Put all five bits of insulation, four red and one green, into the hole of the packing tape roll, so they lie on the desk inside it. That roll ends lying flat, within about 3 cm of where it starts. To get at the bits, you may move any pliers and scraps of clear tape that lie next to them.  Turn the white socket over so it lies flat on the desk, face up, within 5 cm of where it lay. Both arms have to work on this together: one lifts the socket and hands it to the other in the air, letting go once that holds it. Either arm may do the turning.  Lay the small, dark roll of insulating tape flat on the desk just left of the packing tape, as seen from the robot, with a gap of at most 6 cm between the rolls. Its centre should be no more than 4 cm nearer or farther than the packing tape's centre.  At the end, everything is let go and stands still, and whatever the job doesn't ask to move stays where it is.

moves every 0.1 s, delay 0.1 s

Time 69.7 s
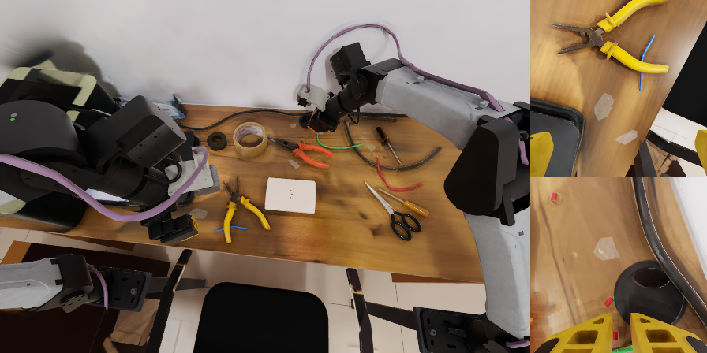C564 R525631352453585523540497592011 L455601281523597507532499405094

R503503497
R501499498
R500498499
hold
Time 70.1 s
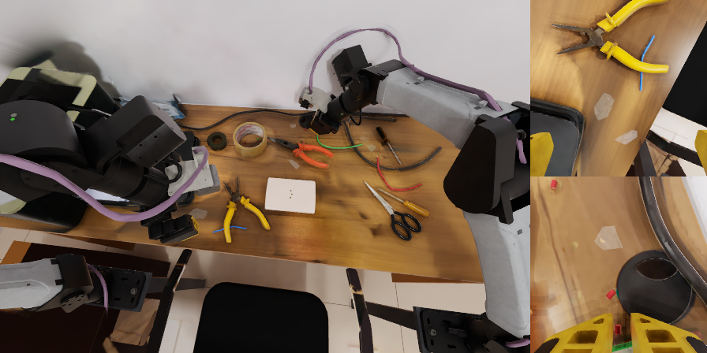C564 R526633351452585520540501592011 L455601281523597507532499405094

hold
hold
R500498501
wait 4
R500504500500500499500
R501510499499500499500
R501513498498500499500
R501516498497500498500
R501520497497500498500
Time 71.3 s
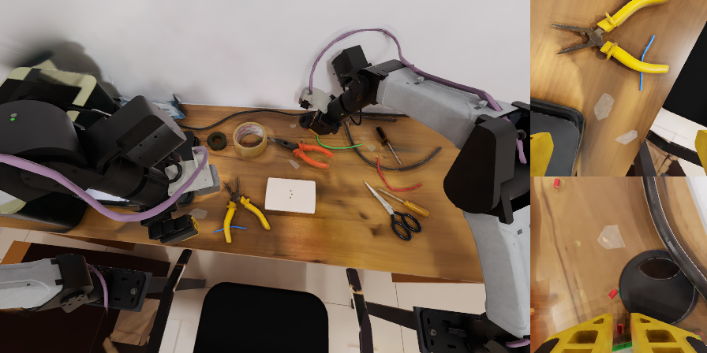C564 R526633351452586519539501592011 L455601281523597507532499405094

R502521496496500498500
R502516497497500498500
R502515497497500498500
R501515497497500498500
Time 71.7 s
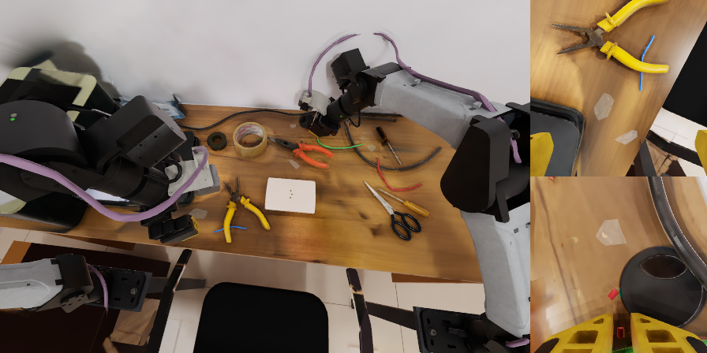C564 R526635350452586518539502592011 L455601281523597507532499405094

R502515497497500498500
R501511497498500499489
R501508498499500499489
R501502498
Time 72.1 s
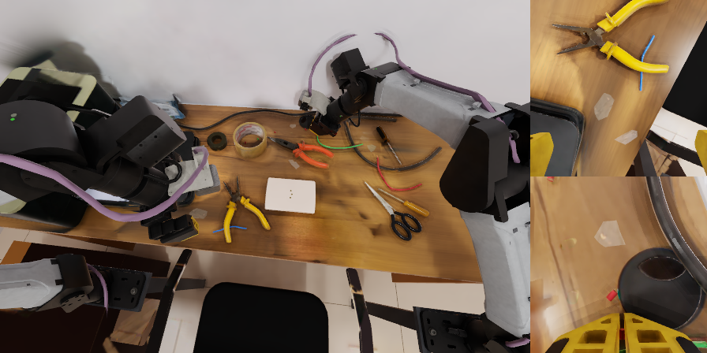C564 R526635351452586519539502592003 L455601281523597507532499405094

R501498499500500499500
R500483500503500501500
R499468502506500502498
R495453503509501503498
R490437504512502505498
R473432501513506508498
R459435498513510510498
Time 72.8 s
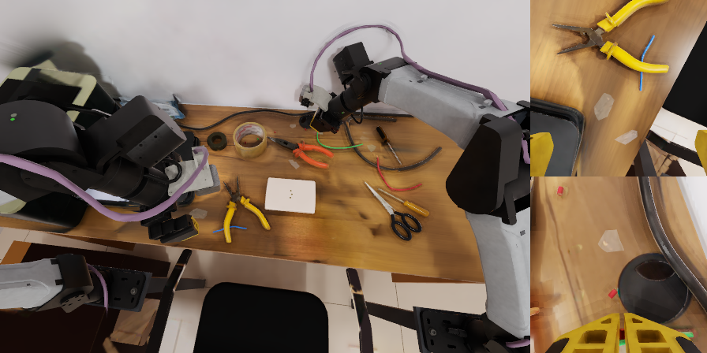C564 R525628351451584522540499592003 L455601281523597507532499405094

R440450490510514512498
R429462487508517513498
R427467488507520514498
R430465492507523515498
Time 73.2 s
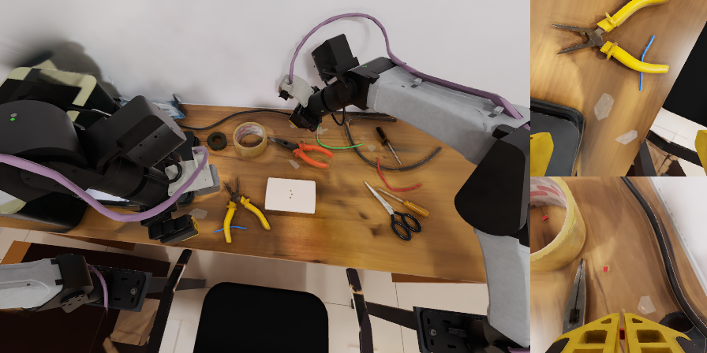C564 R506619346447578532547496588003 L455601281523597507532499405094

R434462496508524516498
R436463499508525516498
R449472503507522514498
R462487506505519511498
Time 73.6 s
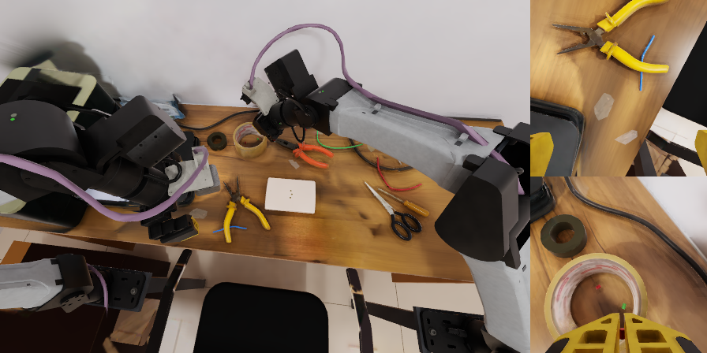C564 R484612340444570544561498579003 L455601281523597507532499405094

R482510507501515505498
R494522510499512501498
R500521511499509500498
R500516509500506500498
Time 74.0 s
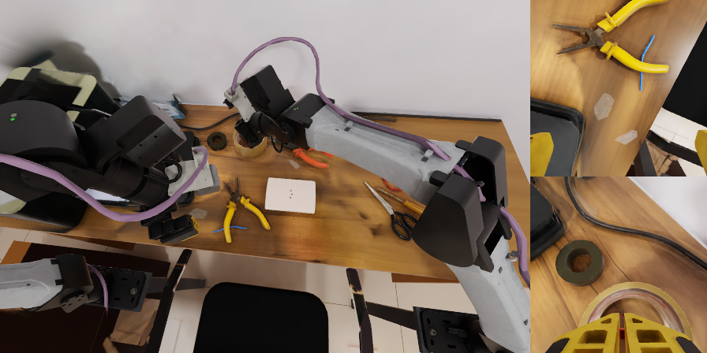C564 R476617339447569549568500573003 L455601281523597507532499405094

R499508508501505501498
R499504507502504501498
R498501507502504501498
R498501507502504501498
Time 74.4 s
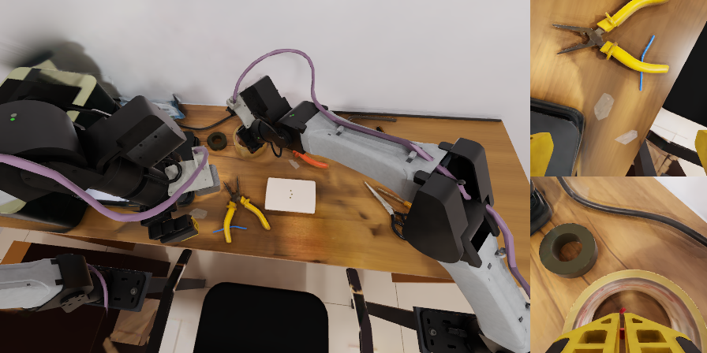C564 R477622339449572548569501572003 L455601281523597507532499405094

R498501507502504501498
R499502506502504501498
R499502506502503501498
R499501506502503501498
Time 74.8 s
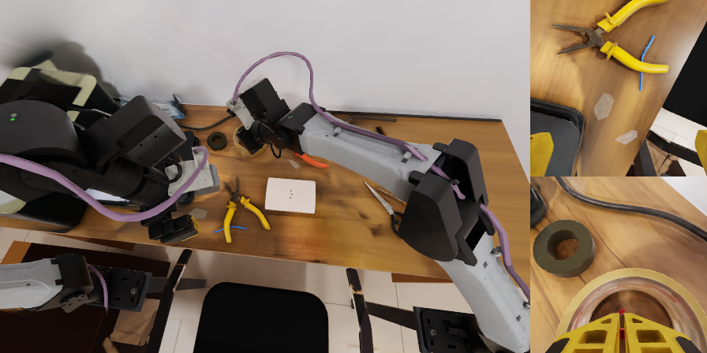C564 R477624340450572548570501572003 L455601281523597507532499405094

R499500506502503501498
R499499506502503501498
R499497506503503502498
R499496506503503502498
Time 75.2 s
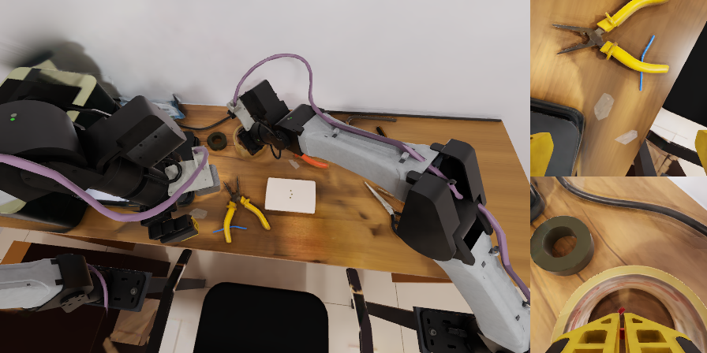C564 R477625340450572548570501572003 L455601281523597507532499405094

R499496506503503502498
R499497505502503501498
R499498504502503501498
R499499503
R499499503
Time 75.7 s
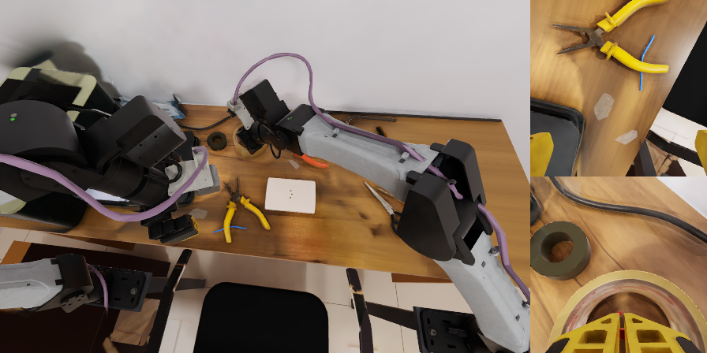C564 R477625341451571550571500570003 L455601281523597507532499405094

hold
hold
hold
hold
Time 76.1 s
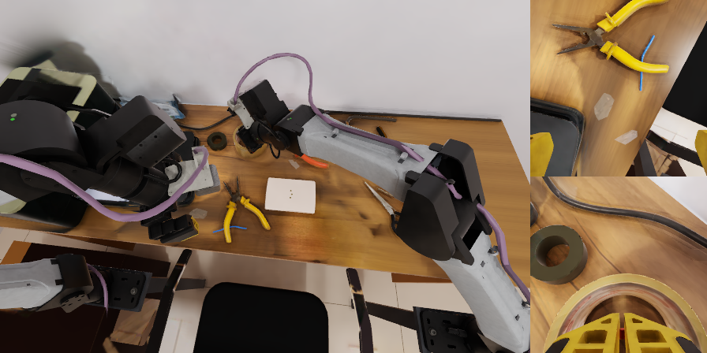C564 R477625341451571551572500569003 L455601281523597507532499405094

R500498500
R500498500
R500498500
R499498499
R499498499
R500498500500500500514
R500498500500500500509
R500498500500500500505
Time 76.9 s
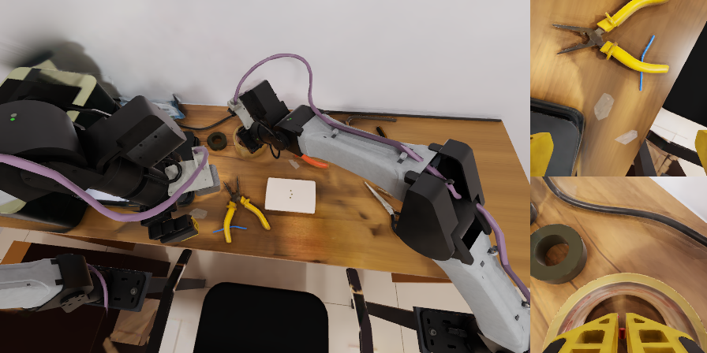C564 R477625341451571551572500569009 L455601281523597507532499405094

hold
hold
hold
hold
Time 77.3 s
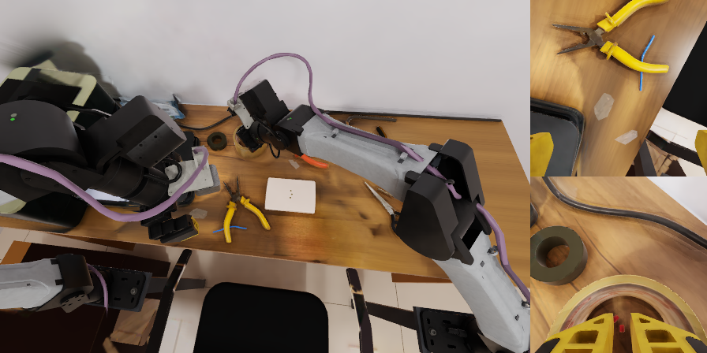C564 R477624341451571551572500569010 L455601281523597507532499405094

R500486500501500502500
R500473500503500503500
R500456501505500505500
R500439502507501507500
R510438505507507508500
R520441508506513508500
R535462511502522506500
R547484516498529504500
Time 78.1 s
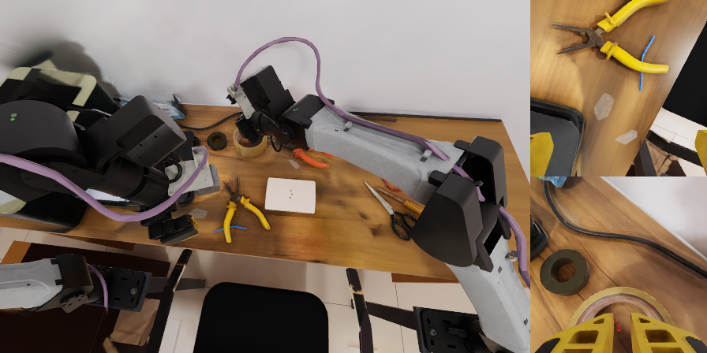C564 R479613342451566557576501565010 L455601281523597507532499405094

R556502519495534502507
R560508519494536502507
R561506517494537502500
R561502515495537502500
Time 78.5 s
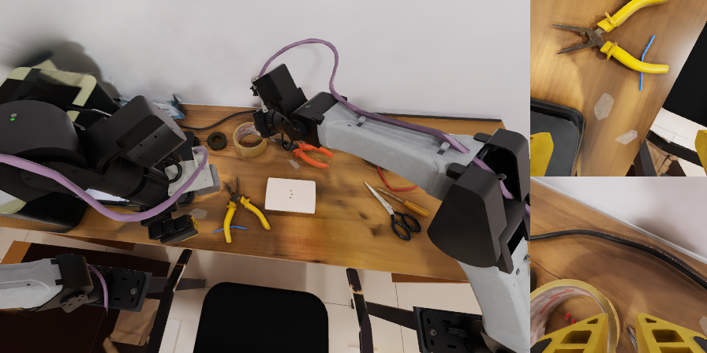C564 R493617347470570565592504539017 L455601281523597507532499405094

R559499514495537502500
R560501513495537501500
R552504510495532500500
R544509508495527499500
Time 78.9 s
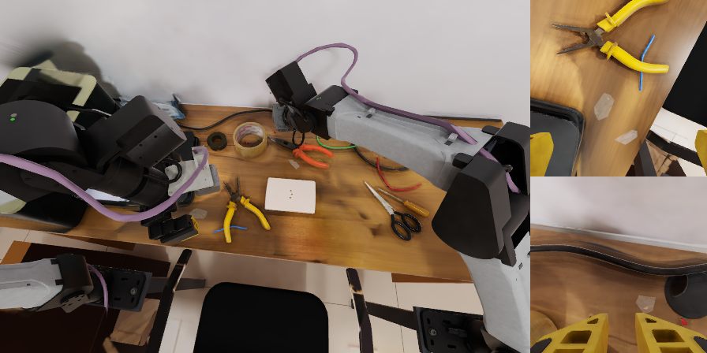C564 R509619352491573567600507505017 L455601281523597507532499405094

R533521503494519497500
R526531498493514495500
R520533495493509494500
R516527495494507495500
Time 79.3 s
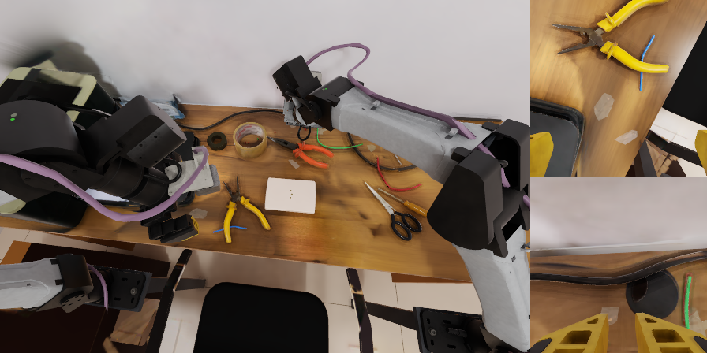C564 R517622354503576565599507487017 L455601281523597507532499405094

R513519497496505496500
R511515499498504496500
R510513500498503496500
R509513500498503496500
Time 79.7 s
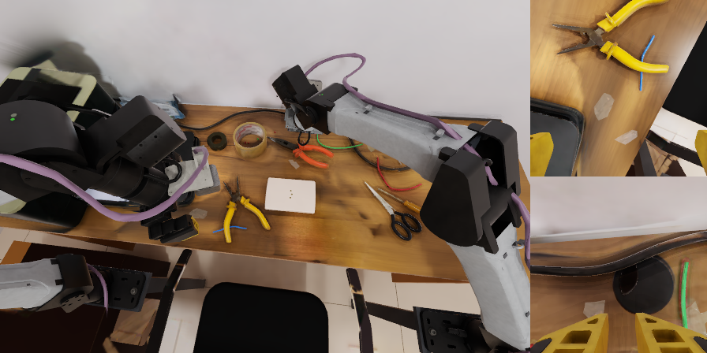C564 R518627353507578562599505484017 L455601281523597507532499405094

R509513500498502496500
R510512499498502496500
R510512499498502496500
R510513499498502496500
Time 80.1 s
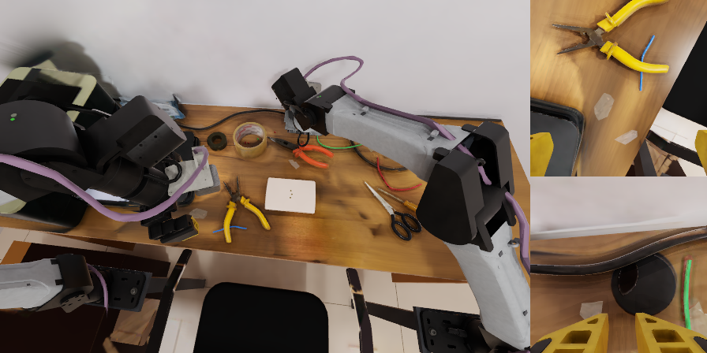C564 R518629353507579561599504483017 L455601281523597507532499405094

R510513498498502496500
R509511499498502496500
R509509499499502496500
R509509499499502496500
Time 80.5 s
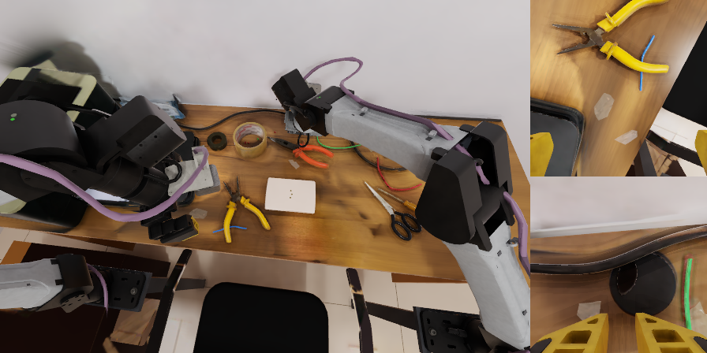C564 R519630353508579561599503483017 L455601281523597507532499405094

R509508499499502496500
R508508498499502497500
R507507498498501497500
R505506498
